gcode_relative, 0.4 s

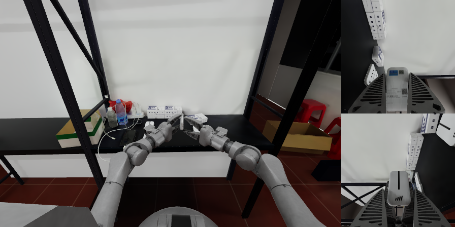R 415 -26 147, 71 71 0, 0 0 -100, 75. L 455 11 147, 83 -56 0, 0 0 100, 62. Base. Camera -241 27 557, 89 4 -46, 5 -100 -1

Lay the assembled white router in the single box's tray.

T1 G91 G1 X8.8 Y8.8 Z1.0 A0.0 B0.0 C0.0 S75.4
T2 G91 G1 X0.0 Y0.0 Z0.0 A0.0 B0.0 C0.0 S55.6
